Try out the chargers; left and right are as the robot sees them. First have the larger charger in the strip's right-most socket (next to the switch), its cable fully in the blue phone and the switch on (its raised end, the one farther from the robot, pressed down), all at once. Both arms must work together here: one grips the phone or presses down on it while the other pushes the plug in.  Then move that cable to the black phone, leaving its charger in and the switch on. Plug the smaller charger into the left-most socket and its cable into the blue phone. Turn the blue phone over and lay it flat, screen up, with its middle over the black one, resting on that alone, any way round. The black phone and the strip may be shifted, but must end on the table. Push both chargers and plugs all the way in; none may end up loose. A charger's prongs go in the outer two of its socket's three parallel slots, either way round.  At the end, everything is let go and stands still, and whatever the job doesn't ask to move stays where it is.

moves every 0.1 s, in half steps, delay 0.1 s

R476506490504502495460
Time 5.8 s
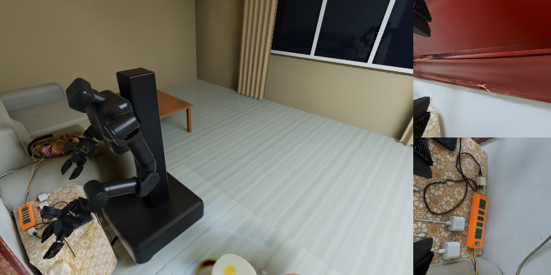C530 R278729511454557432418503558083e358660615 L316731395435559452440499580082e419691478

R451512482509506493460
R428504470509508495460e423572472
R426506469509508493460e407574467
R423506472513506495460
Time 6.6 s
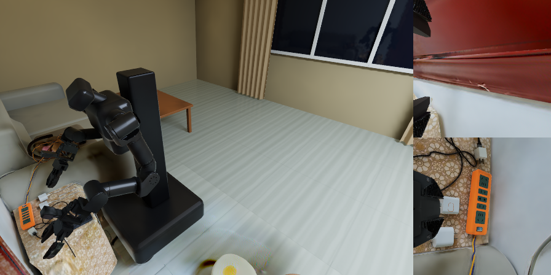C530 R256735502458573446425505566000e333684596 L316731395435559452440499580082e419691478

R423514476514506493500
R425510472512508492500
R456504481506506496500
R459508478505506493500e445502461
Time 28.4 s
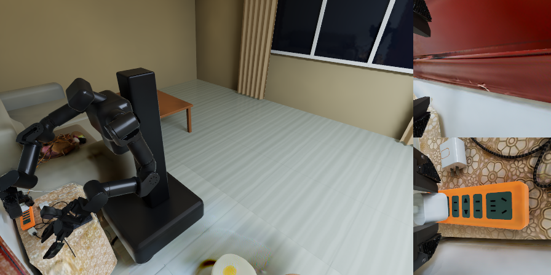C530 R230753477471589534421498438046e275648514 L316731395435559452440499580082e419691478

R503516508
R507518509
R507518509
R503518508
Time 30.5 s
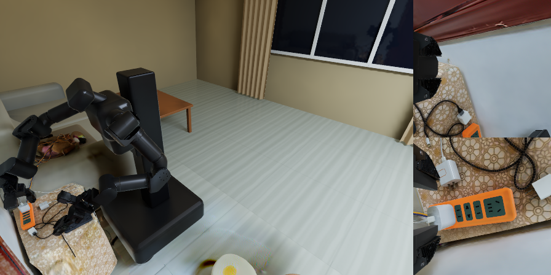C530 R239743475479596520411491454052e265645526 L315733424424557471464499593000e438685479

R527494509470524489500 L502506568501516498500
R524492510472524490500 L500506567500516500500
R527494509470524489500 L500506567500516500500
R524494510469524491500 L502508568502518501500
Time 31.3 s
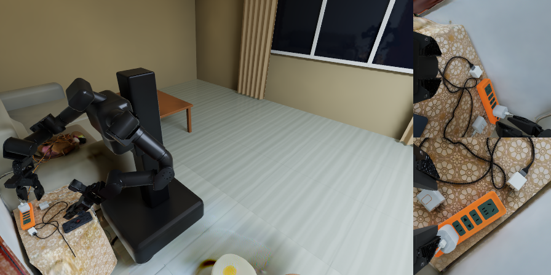C530 R247740480491598483401490493052e263660559 L314734450419557489486499599000e446680478

R517494516472526490500 L500504567499516502500
R518494519471526492500 L501506570500518500500
R519500528477530492500 L502508568500518500500
R519508536484534491500 L500504565500516500500
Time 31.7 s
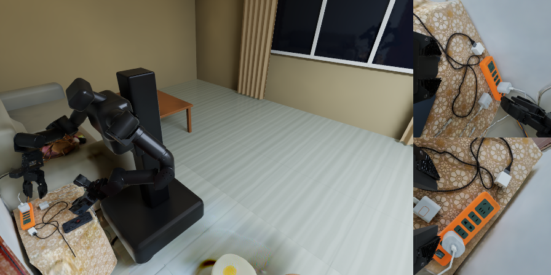C530 R251739483491593465401496513052e273671574 L314735463417556498497500600000e448678477

R521516544492536492500e570546534 L499508565500516500500
R519524552501538494500e563538525 L496510566502516501500
R515528556507538494500 L492520560500516500500
R514532558510538491500 L487528555500514500500
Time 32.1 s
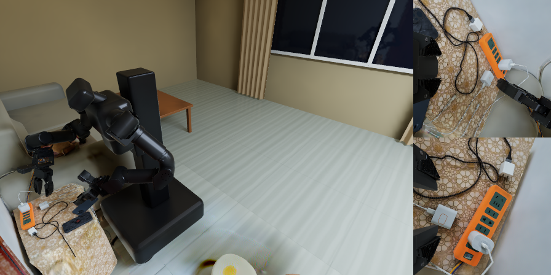C530 R255743492486592464408501538052e287680581 L314737476418556507509500600000e448678476

R514534560512538492500 L481538544500510500500
R514534560512538492500 L477544538500508500500
R516538555509530493500e541512517 L477542523
R511536546509524495500e519498532 L481534514
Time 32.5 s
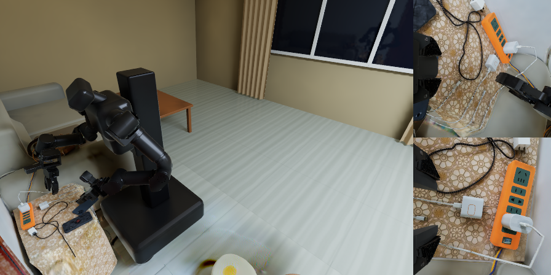C530 R258749503483595475421502561052e298685581 L310745485418556513515500599000e444681476

R510530539508518497500 L484526506
R511524531505512498500 L487522505499502502500
R506514518503506499500 L490510502
R502512510e479480530 L495508502
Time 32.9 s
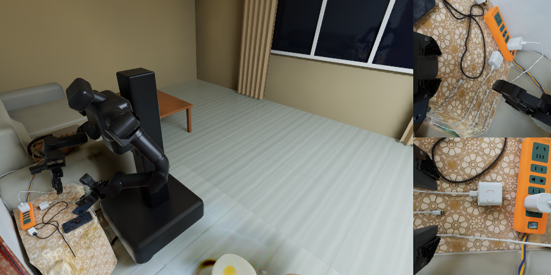C530 R260754510482597481429500570052e301685586 L308751486418556513516500599000e440684477

R499512506500502500500e469474537 L493506501
R503516514 L495508502
R507516509 L495506502
R502514512 L495506502
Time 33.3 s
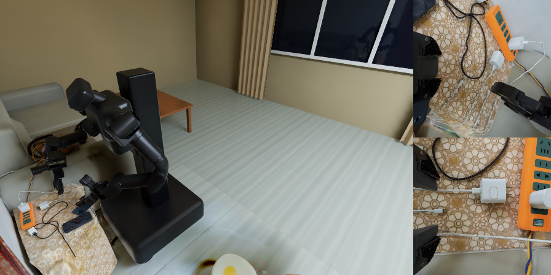C530 R261757512482597482429500571052e298682591 L307752486418556513516500599000e439684477

R502512510e486486518 L493506501
R502512510500502500500e485484520 L493506501
R501508507 L495504502
R504504502
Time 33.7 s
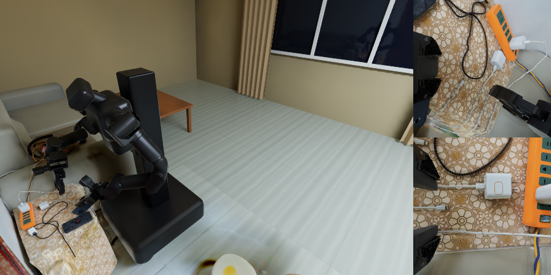C530 R260759513482597482430500572052e296680594 L306754486418556513516500599000e438685477

hold
hold
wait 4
R499502502500500500461
R499506502500500500461
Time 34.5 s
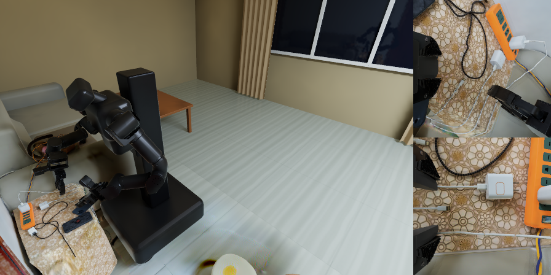C530 R261759514482597482430500572049e297680594 L306754487418556513516500599000e438685477

R499510502500502500470
R499514502500502500487
R502514501
R504514502
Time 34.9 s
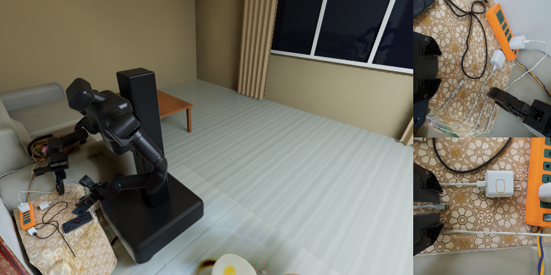C530 R260761514481596482431500572015e297680594 L306754487418556513516500599000e438685477

R502512501
R502510501
R502506501
hold
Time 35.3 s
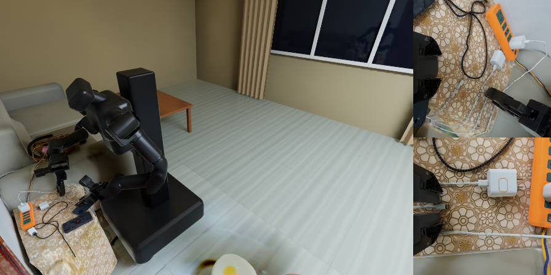C530 R261763514481597482431500572014e297680594 L306754487418556513516500599000e438685477

hold
hold
R500502500501502498486
R500502500501502498486
R503502499500500500491
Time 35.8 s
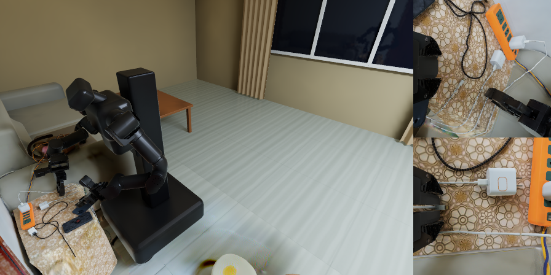C530 R260763514481597482431500573008e297680594 L306754487418556513516500599000e438685477

R503502499500500500494
R504502502500500500494
R504502502501500498494
hold
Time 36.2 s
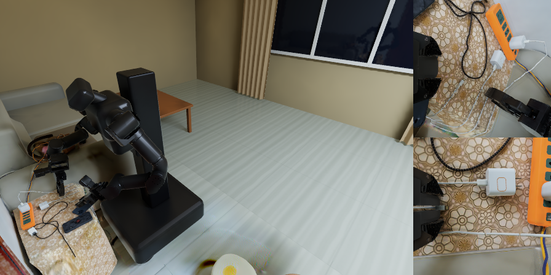C530 R260763514481596482431500573007e297680594 L306754487418556513516500599000e438685477

hold
hold
hold
R523486503500496500494 L504512500
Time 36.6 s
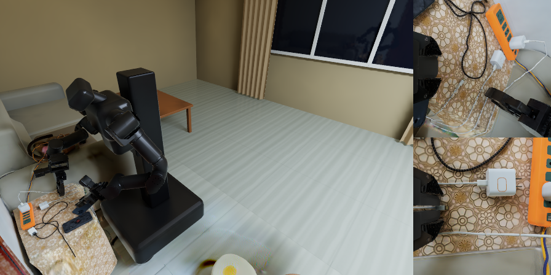C530 R260763514481597482431500573007e297680594 L306754487418556513516500599000e438685477

R544472504500494500494 L508524501501500498500
R558468501500490500494 L508526501
R563472501499488502494 L502518501
R562478502499488502494 L500514500
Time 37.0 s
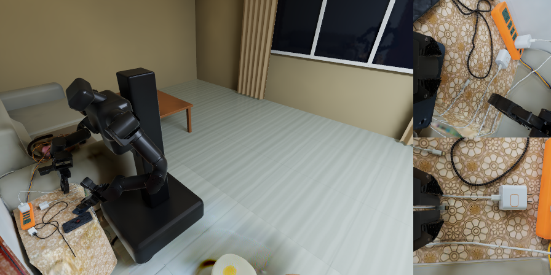C530 R269759515482597482428500569007e300680597 L307758487419556514517500599000e437685477

R568488503498486499494 L502512501
R573496503498484499494 L502510501
R570500504500484500494 L503510499
R570500504500486500494 L503508499
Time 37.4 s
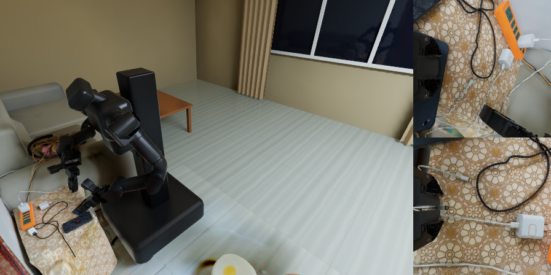C530 R283757516484597480421500562007e305679601 L307760487418556514517500599000e437685477

R570502504500484500494 L505510498
R571502502498484499494e511492515 L507512499
R571502502498486499494 L512514498
R572502504500484500494 L513518499
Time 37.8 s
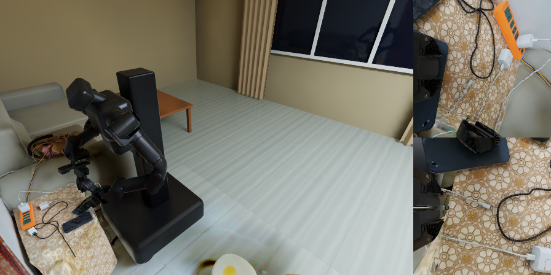C530 R297758517486597478415500553007e309678604 L307760487418555514517500599000e436686477

R573502503500484500494 L514520497
R567500500498486499494 L516522498
R559502499499488497494 L519524497
R548502499498490499494 L520526498499498493500
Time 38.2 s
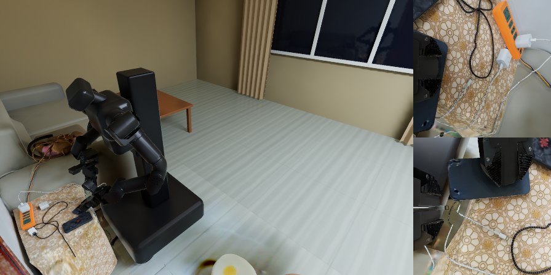C530 R309759518488597477411500545007e312677606 L307760487417554514517500599000e436686477

R538500499500492500494 L520526498499498493500
R533498499500494500494 L520528498499498493500
R516498498 L521528496499500493500
R509504493498498499494 L523528497499500493500
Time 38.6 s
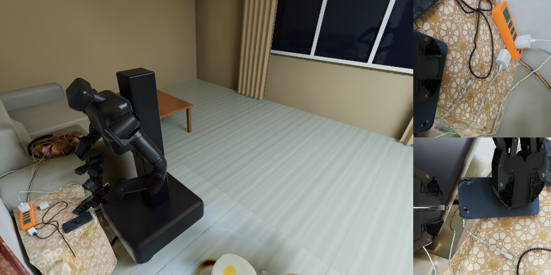C530 R318760518490597476408500539007e314678606 L307760487416553514516500599000e437686477

R505508489 L523530497499500493500
R501508487 L523530497499500491500
R501508487499498502494 L525530498499500491500
R501508487 L525530498499500491500
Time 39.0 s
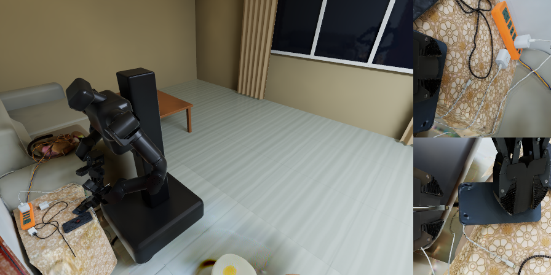C530 R320762517490597476408500538007e314679605 L307760487416553514516500599000e437686477

R501508487500498500494 L525532498499500491500
R499504491 L525532498499500491500
R496500494 L525532498499500491500
R497500497 L525532498499498491500
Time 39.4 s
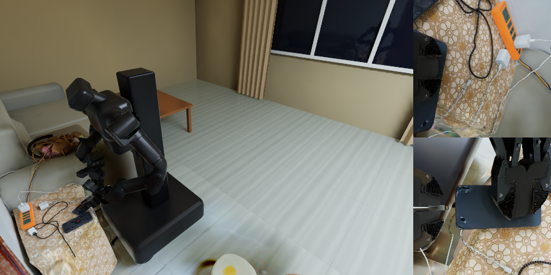C530 R320763515491597476407500537007e314680603 L307760487416553514516500599000e436686477

R497498497 L525532498499498491500
R497498497 L525532498499500491500
R495498496 L525532498499500491500
R497498497 L525532498499500491500
L525532498499500491500
L525532498499500491500
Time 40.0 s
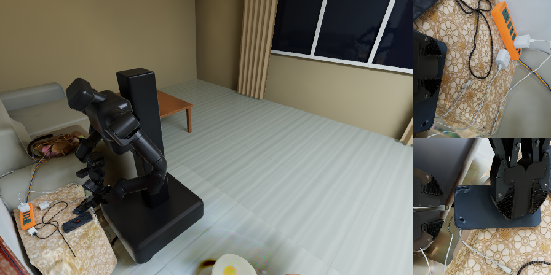C530 R320763515491597476407500537007e314680603 L307760487416553514516500599000e437686477

L525532498499500491500
R499498497 L525532498499500491500
R497498497 L525532498499500491500
R496500494 L525532498499500491500
R495500491 L525532498499500491500
R495500491 L525532498499500491500
R494502493 L525532498499500491500
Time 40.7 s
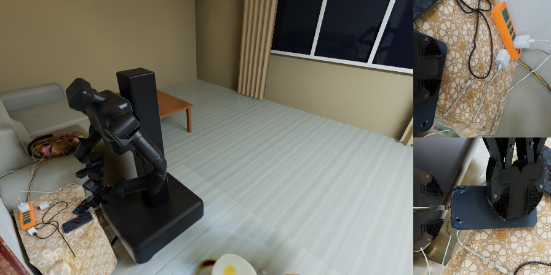C530 R320763513491597476407500537007e314681602 L307760487416552514516500599000e437686477

R494502493 L525532498499500491500
R496502494 L525532498498500490500
R497502492 L525532498498500490500
R495500491 L525532498499500491500
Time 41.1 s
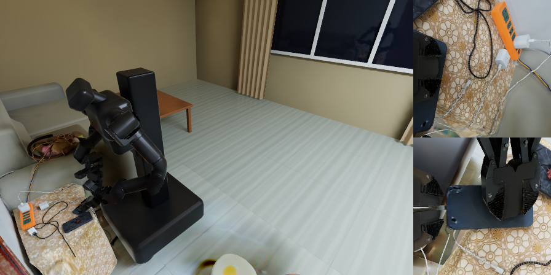C530 R319763512490597476407500537007e314682601 L306760487416552514516500599000e437686477

R496500490 L525532498500500489500
R496500490 L525532498500500489500
R494500489 L525532498499500491500
R500500500 L527532498499500491500
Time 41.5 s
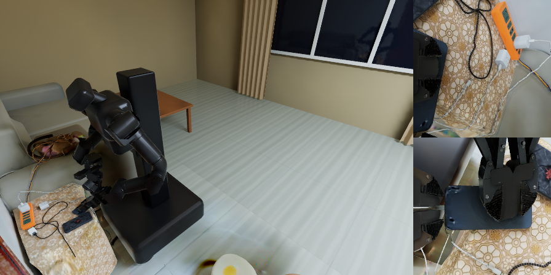C530 R319763511491597476407500536007e314683599 L306760487416552514516500599000e436686477

R500500500500500500494 L527532498499500491500
L527532498499500491500
L527532498499500491500
L526532500499500491500
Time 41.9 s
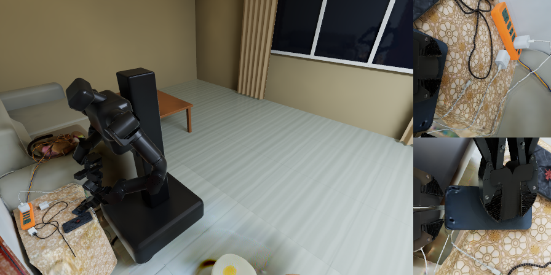C530 R319763511491597476407500536007e314683599 L306760487416552514516500599000e436686477

L526532500499500491500
R501500503 L527532498500500489500
R503500508 L527532498498500488500
R505500513 L526532500498500490500
R507500518 L526532500499500491500
R507500514 L525532498499498491500
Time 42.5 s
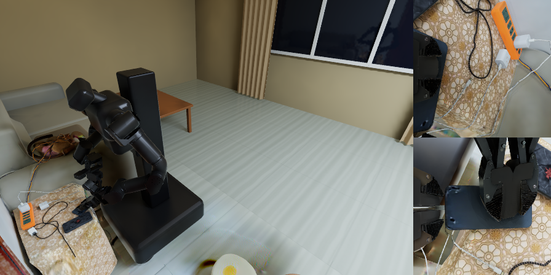C530 R319763512490597476407500537007e314682600 L306760487416553514517500599000e436686477

R509500515 L526532496499498491500
R509500515 L526532496499500491500
R509502515 L526532496499500491500
R508502512 L526532496499500491500
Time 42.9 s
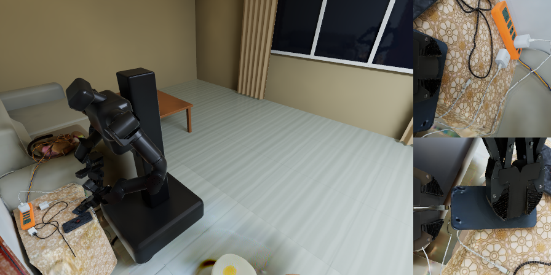C530 R320763514491597476407500537007e314681602 L306760487416552514516500599000e436686477

R506500511 L526532496498500490500
R507500509 L526532496498500490500
R504500506 L526532496498498490500
R502502505 L526532496499498491500
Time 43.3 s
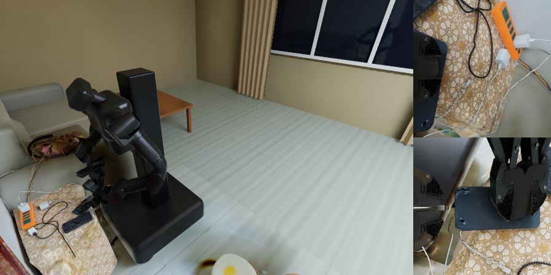C530 R321763515491597476407500537007e314680603 L306760487416552514517500599000e436686477

R503502503 L526532496499500491500
R503500503 L526532496499500491500
R503500503 L526532496498500490500
R503500503 L526532496498500490500
L526532496499500491500
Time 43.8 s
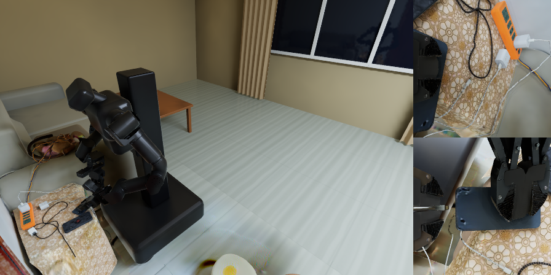C530 R321763515491597476407500537007e314680603 L306760487416552514516500599000e437686478

L526532496499500491500
L526532496499500491500
L526532496498500490500
R509496493500504500494 L517506496499500493500
R517492485500508500494 L507478499499500497500
R529486473499512497494 L505468474500514500500
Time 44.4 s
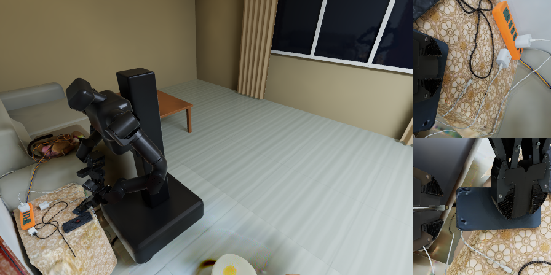C530 R322762515490597477408499538007e316680603 L307760487417554514517500599000e437685476

R530484469500514500494 L496462448499526502500
R519492480500510500494 L495480441496516500500
R522494479501510498494 L497488445496518500500
R521492472500514500494 L505496441499530497500
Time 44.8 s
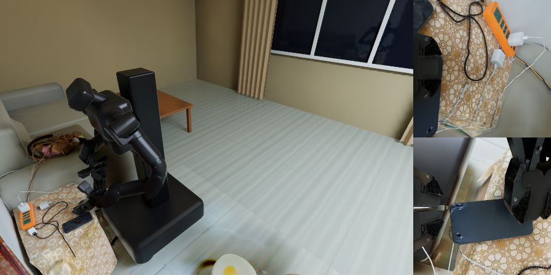C530 R326760510488597478411499546007e324683599 L307754481420554526531500595000e437684467

R520494474499510497494 L501498437496520498500
R515498476500510500494 L498494434496518498500
R516496468500514500494 L506496440499530497500
R516494472499510497494 L500496439494520498500
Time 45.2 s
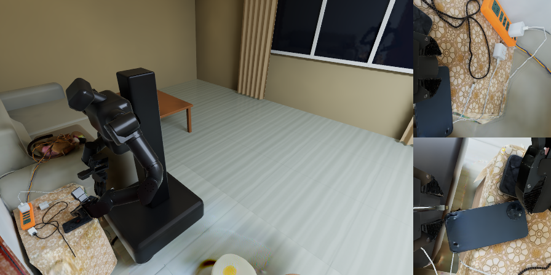C530 R330758505486597479415499553007e331686594 L309754471427555542549499587000e433683456

R511498470500510500494 L498502449496514498500
R508500460499516502494 L504512456501520498500
R513498449498518499494 L502522460498512499500
R510502452500516500494 L496520479
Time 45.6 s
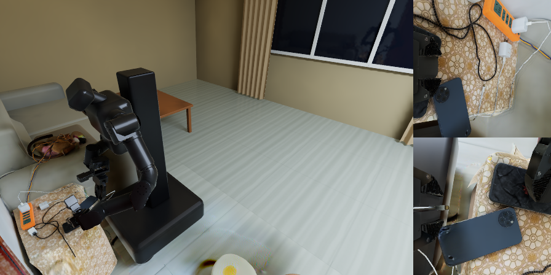C530 R333758498484597480421500561007e337687588 L309755461434556550560500580000e427682448

R505504448500516500494e507514453 L501522503
R507504449500516500494e498512454 L502524501
R503504447499516502494 L504522500
R505504452500514500494 L508516501
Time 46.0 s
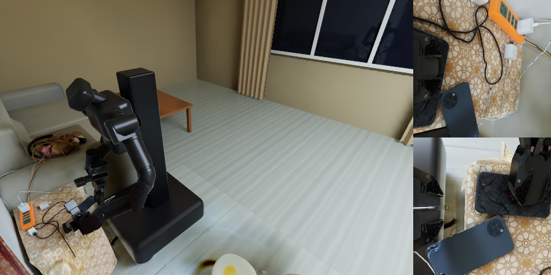C530 R334758488482597482429499570007e340690579 L309759460434556550561500579000e424683448

R503504468500508500494 L510514502
R498508475500506500494e478508480 L513518501
R495510476500506500494e469508480 L514522502
R490508476499504502494 L516524503
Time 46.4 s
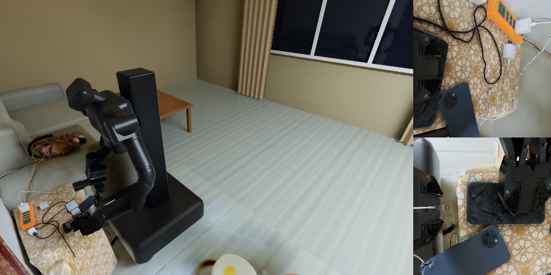C530 R335759481481597483434500575007e340691573 L309759460433555551561501579000e424683448

R494508482499504502494 L518526503
R496506483 L518526503499500493500
R495506485e470506489 L521528502499500493500
R493508486e463506491 L521530502499500493500
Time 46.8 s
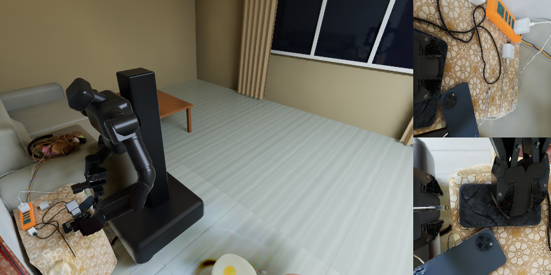C530 R334761478480597484435500576007e338691570 L309759460433554551561502579000e424683449

R487510490499502502494 L523532503499500493500
R492508492 L523532503499500491500
R495504496e483502495 L523532503499498491500
R495500496e483502495 L523532503499498491500
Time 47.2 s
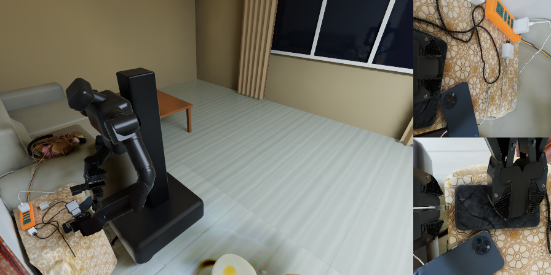C530 R333763477480597484436500577007e334692569 L309759460433553551562503579000e424683449

R495500496 L523532503499498491500
L523532503499498491500
L523532503499498491500
L523532503499498491500
L523532503499498491500
L523532503499498491500
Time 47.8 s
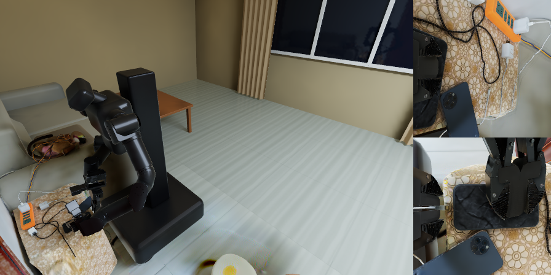C530 R333763477480597484436500577007e332692568 L309759460433553551562503579000e424683449

L523532503499498491500
L523532503499498491500
R498500499 L523532503499498491500
R497498497500498500494 L523532503499498491500
R495498496 L523532503499498491500
R493500495e472502495 L523532503499498491500
R493500495e466502494 L523532503499498491500
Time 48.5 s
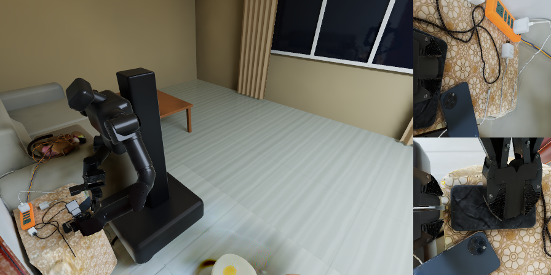C530 R332762476480597483436500577007e331693568 L309759460433553551562503579000e424683449

R489502495 L523532503499498491500
R493502497 L523532503499498491500
R492500494 L523532503499498491500
R489498491 L523532503499498491500
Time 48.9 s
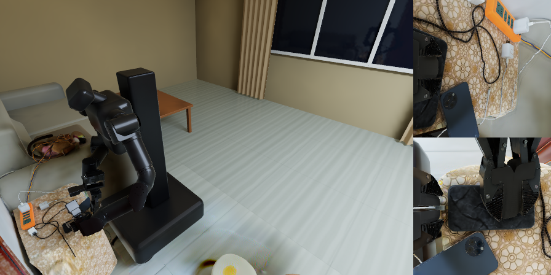C530 R331763475480597484435500576007e327693566 L309759460433553551562503579000e424683449

R485498489e471500492 L523532503499498491500
R500500500500500500494 L523532503499498491500
L524532504499500491500
L524532504499500491500
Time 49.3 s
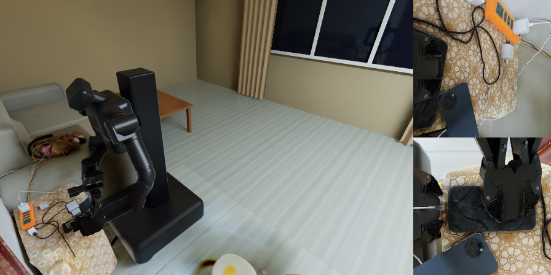C530 R331763475481597484435500576007e324693566 L309759460432553551561503579000e424683449

L524532504499500491500
L524532504499500491500
R500498504 L524532504499500491500
R505496509500502500494 L524532504499500491500
